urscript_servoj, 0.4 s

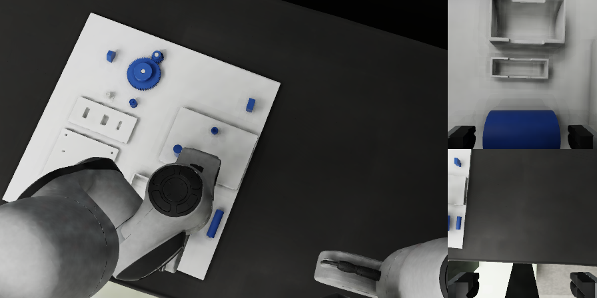R joints 0 -39 -1 -159 0 119 44, 324 -255 306, -2 1 -100, 1 -100 -1, 78. L joints -28 20 -1 -149 4 169 -75, 369 37 40, 1 0 -100, 100 -6 1, 77. Camera 268 -56 1109, 21 6 -98, 28 -96 0
servoj([-0.0018, -0.6742, -0.0095, -2.7743, -0.0019, 2.0806, 0.7665]) # right
rq_move(1) # right
servoj([-0.4932, 0.3488, -0.0212, -2.6074, 0.0688, 2.9568, -1.3079]) # left
rq_move(2) # left

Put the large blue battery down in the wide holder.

servoj([-0.4965, 0.3437, -0.0177, -2.6058, 0.0703, 2.9395, -1.3064]) # left
rq_move(103) # left
